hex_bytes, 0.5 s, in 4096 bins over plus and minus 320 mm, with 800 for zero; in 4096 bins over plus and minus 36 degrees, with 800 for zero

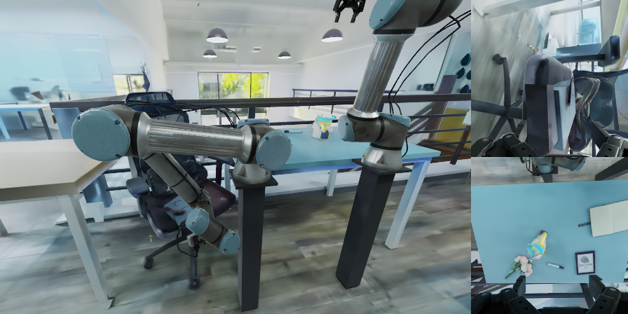R 558 -314 1140, -3 96 29, -98 3 -18, 87. L -196 594 720, -58 33 74, -21 -94 26, 88. Camera 350, 0 34 94, 100 0 0

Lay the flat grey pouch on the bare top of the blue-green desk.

8008008008008008000008077CA8276D5808807000
